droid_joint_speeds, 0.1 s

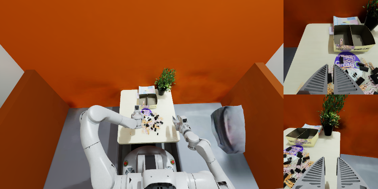R joints -89 -38 9 -144 65 -57 -35, 534 -229 128, 84 11 -53, 14 -99 1, 35. L joints -49 25 146 -123 -151 -25 46, 598 97 100, 64 1 -77, 1 -100 0, 15. Camera -81 60 1238, 62 0 -79, -2 -100 -1

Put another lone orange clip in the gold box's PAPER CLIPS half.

[0.00, 0.00, 0.00, 0.00, 0.00, 0.00, 0.00, 0.70, -0.13, 0.02, 0.22, -0.42, 0.07, -0.36, 0.01, 0.86]
